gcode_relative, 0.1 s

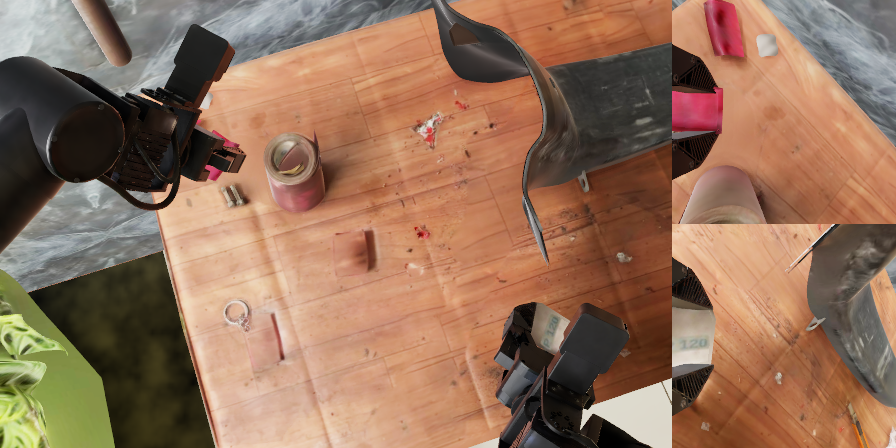R 338 -265 87, 59 -32 -74, -48 -88 0, 49. L 576 143 65, 34 -17 -93, -49 -87 -2, 33. Camera 208 -6 944, 29 0 -96, -1 -100 0

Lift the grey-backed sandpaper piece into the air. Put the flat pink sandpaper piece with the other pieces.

T1 G91 G1 X0.0 Y0.0 Z0.0 A0.0 B0.0 C0.0 S44.2
T2 G91 G1 X4.8 Y-1.1 Z-0.8 A-0.2 B0.2 C0.7 S29.5
